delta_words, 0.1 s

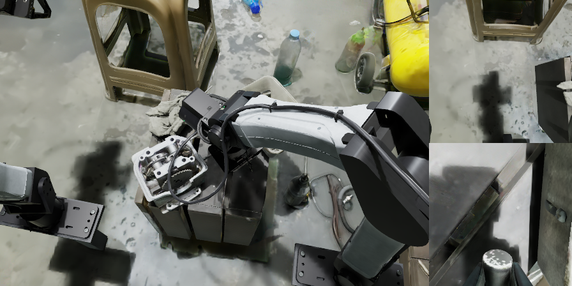R 54 671 313, 17 94 29, 80 -31 51, 20. L -341 411 467, 11 89 44, 98 -2 -21, 98. Camera 720, -1 89 45, 100 1 0

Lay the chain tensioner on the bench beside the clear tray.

R right 5 down 9 away 14 tipaway 3 cw 1 close 20 L right 0 open 1
